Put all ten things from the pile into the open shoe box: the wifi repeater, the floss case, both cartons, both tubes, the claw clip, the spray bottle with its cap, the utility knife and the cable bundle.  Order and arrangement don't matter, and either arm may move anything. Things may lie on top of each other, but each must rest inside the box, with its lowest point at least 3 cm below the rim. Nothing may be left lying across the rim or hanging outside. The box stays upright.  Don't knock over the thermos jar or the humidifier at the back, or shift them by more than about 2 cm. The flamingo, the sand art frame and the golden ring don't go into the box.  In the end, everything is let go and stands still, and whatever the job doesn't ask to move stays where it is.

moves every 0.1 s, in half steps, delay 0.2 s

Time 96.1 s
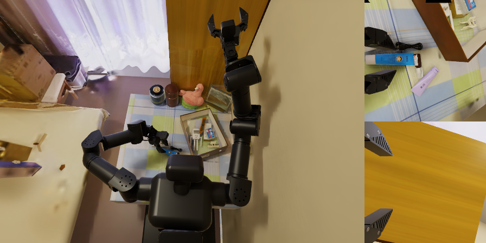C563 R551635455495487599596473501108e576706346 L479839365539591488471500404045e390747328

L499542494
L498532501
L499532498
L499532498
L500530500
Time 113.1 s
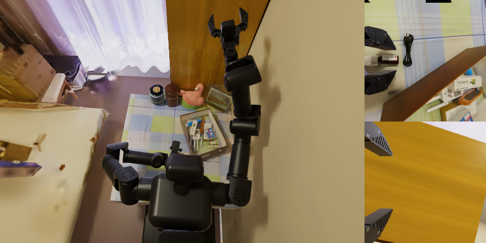C563 R551635455495487599596473501108e576706346 L501850358509590542598500480046e408774329

L497526499
L499518498499500503460
L499508498499500503460
L499504498500500500463
L496504498500500500477
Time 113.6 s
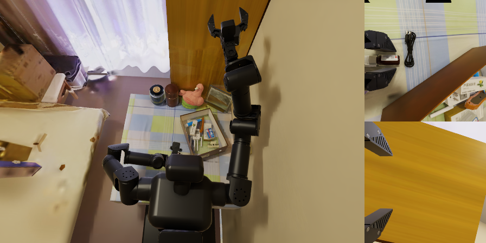C563 R551635455495487599596473501108e576706346 L501855358508591541598500480030e409776328

L496488498500500500477
L496472498498500501477
L500438500e493476516
L501412506
L504414507
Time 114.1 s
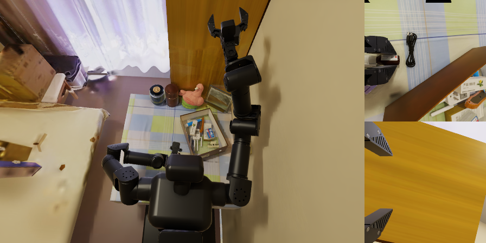C563 R551635455495487599596473501108e576706346 L501852357508591540598500480023e408775329

L504428507
L502460503
L502484503
hold
hold
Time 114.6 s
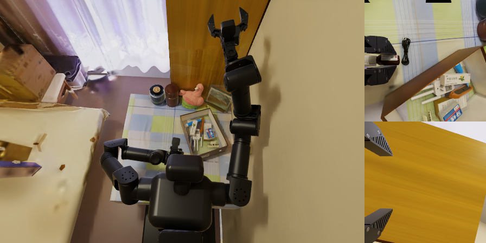C563 R551635455495487599596473501108e576706346 L501836358508591541598500480023e406769332

L503474501501510497490
L505448501499520494490
L531420514495536487490
L554408521493548483490
L586426540493548483490
L606458546492546486490
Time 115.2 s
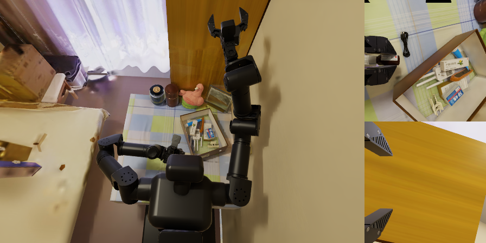C563 R551635455495487599596473501108e576706346 L506826356522592532591492460023e404761335

L617482545491542489490
L618492547489538490490
L616506543488538491490
L611514546489538493490e635492536
L584546536489530497490e620510518
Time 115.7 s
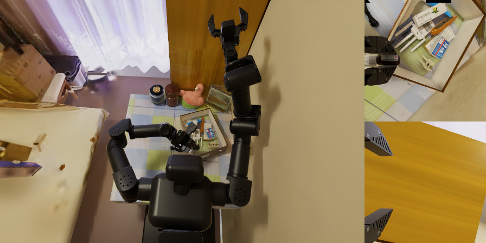C563 R551635455495487599596473501108e576706346 L535819363543590507565475428023e423751349

L565570527489522497490
L528596512493512500490
L505604504497506502490
L496592498
L498572497
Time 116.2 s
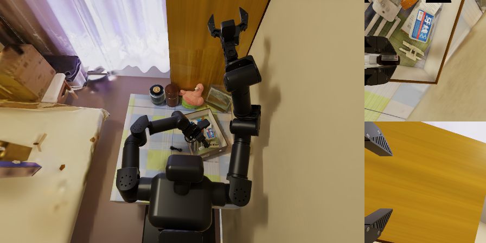C563 R551635455495487599596473501108e576706346 L553834369546588491545468417023e447754353

L499550498
L498540497
L501532497e507526489
L499532498e507526489
L502518496497500499514
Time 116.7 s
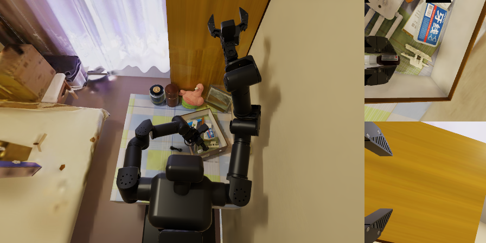C563 R551635455495487599596473501108e576706346 L552849369546589490545468417023e451760351

L502506499499500498513
L501502502500500500511
L498502501500500500505
L497504502
L495504503
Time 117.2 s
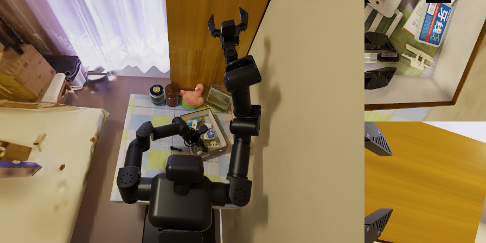C563 R551635455495487599596473501108e576706346 L553852369546588489544467417034e452763349

L495504503
L497504502
L497504502
L497504502
L497504502
L497504502
L497504502
L497502502
L497502502
L498502504
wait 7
L500476500
L500454500
L504404500502500499500
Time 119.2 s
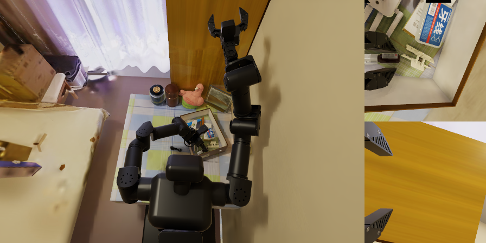C563 R551635455495487599596473501108e576706346 L552852369546588489545467417035e451762350

L508368498504502500500
L494356490509504499500
L473364479512504500500e448474507
L434412451517504502507e413504491
L412450429519504500507
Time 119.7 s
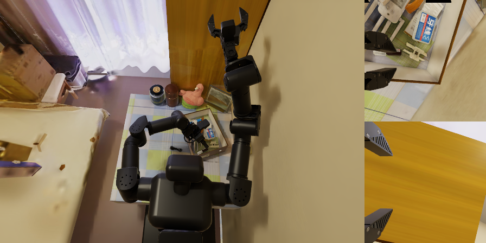C563 R551635455495487599596473501108e576706346 L549827368543590494546472416035e444754352

L393484412518506503510
L394488414520506502507
L395508413518506503509
L398524414515506503506
L416558424513504502506e415546423
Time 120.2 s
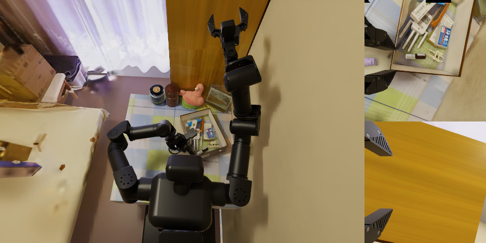C563 R551635455495487599596473501108e576706346 L523819354539592511546491412047e417756345

L433584437507504500500e434554420
L458578448500504500500
L474562464
L492532479
L500508484
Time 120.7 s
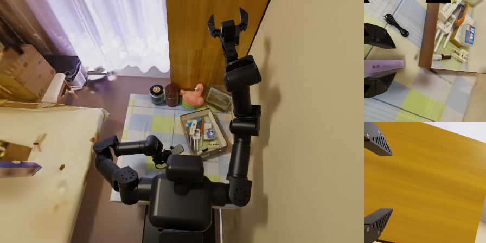C563 R551635455495487599596473501108e576706346 L504835342537591519544501410053e399765329

L505496492
L506496494
L506496494
L504496495
L504496495
L504496495
L504496495
L504496495
L504496495
L504496495
L502496496
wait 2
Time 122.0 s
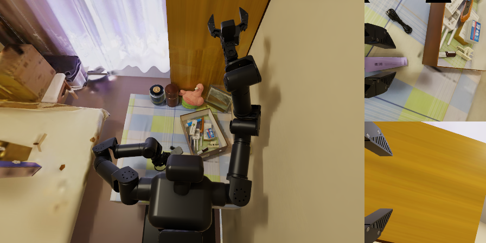C563 R551635455495487599596473501108e576706346 L504838340537591518544500410053e398766327

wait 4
L504536495503492501500
L507572489503484501500
L502570476496490500500
L498546485
L497532499
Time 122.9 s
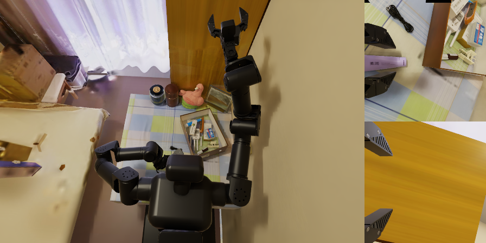C563 R551635455495487599596473501108e576706346 L505845339537590522549501413053e399770324

L498532497
L500532496
L500530496
L498520497498500501460
L499510498500500500460
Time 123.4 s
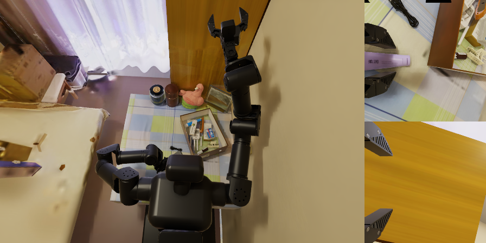C563 R551635455495487599596473501108e576706346 L505854338537590522550501413053e399773322

L500504500500500500460
L498504497498500501465
L498488497498500501465
L499474498501500502465
L500440504e496492505
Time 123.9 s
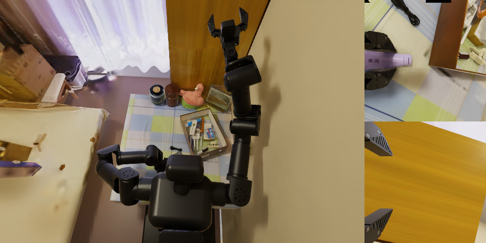C563 R551635455495487599596473501108e576706346 L505855338537591521550500414035e399774322

L500416504
L504418507
L503430510
L501462506
L501486509
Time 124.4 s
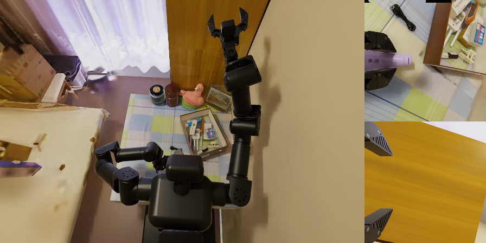C563 R551635455495487599596473501108e576706346 L505839337536591521550500414035e399771324

hold
hold
L498472501500506500490
L498442501500512500490
L515408526502518499490
L528388544502522499490
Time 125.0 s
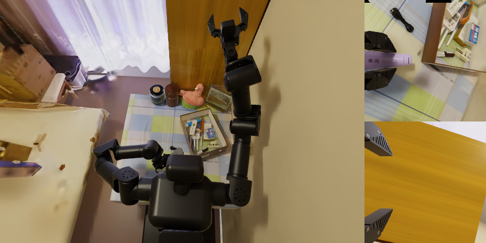C563 R551635455495487599596473501108e576706346 L505833336537591519548499412035e400767327

L555412586506524499490
L574446610506524499490
L581476615503522501490
L585490617503520501490
L585498612500518500490
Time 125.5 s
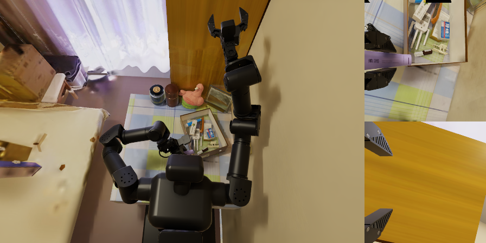C563 R551635455495487599596473501108e576706346 L517814352541591511527500404035e413757343

L585496608497518499490e584438544
L578520600500520500490e575430537
L565544599505520504490
L532584558501512506490
L510606529499506503490
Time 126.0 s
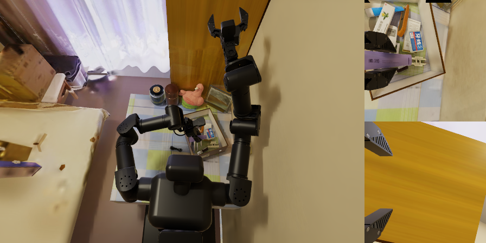C563 R551635455495487599596473501108e576706346 L539815379544590504508500400035e435749353

L497608506
L495596496
L498568497
L498550497e508534490
L499536498e508528490
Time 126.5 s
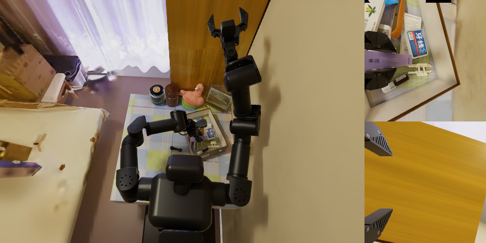C563 R551635455495487599596473501108e576706346 L542837385543590502503500400035e443754353

L501532495
L502520499500500500514
L501510497501502502513
L500504500500502500511
L500502500498500501505
